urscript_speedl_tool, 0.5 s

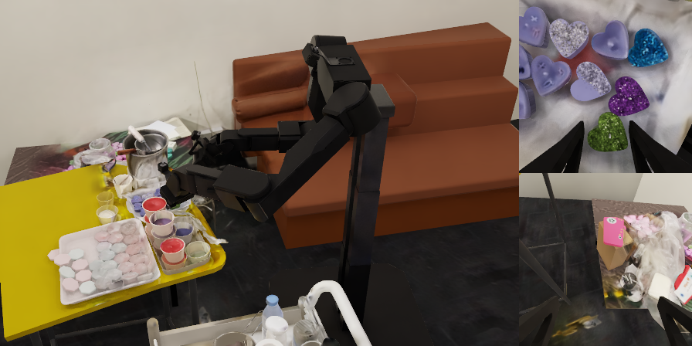R -259 1274 1941, -83 56 1, -7 -13 99, 99. L -278 1191 1567, -31 89 34, 74 0 67, 44. Base. Camera 1216, 0 56 83, 100 0 0

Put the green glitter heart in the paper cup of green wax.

speedl(in_tool([0.000, 0.000, 0.000, 0.00, 0.00, 0.00]), a=5) # right
rq_move(2) # right
speedl(in_tool([-0.001, -0.001, 0.009, 0.00, 0.01, 0.00]), a=5) # left
rq_move(143) # left
set_base([0.000, 0.000, 0.000])
